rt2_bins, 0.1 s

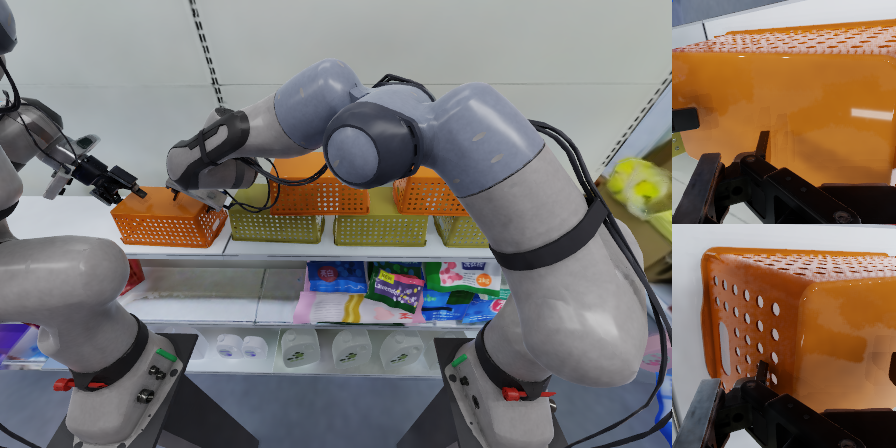R 411 386 114, 4 58 -81, 1 81 59, 88. L 422 549 117, 0 -58 -81, 8 81 -58, 88. Camera -210 -63 643, 72 2 -69, 2 -100 -1

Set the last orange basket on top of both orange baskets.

0 128 130 131 128 128 128 0 128 127 131 128 128 128 0
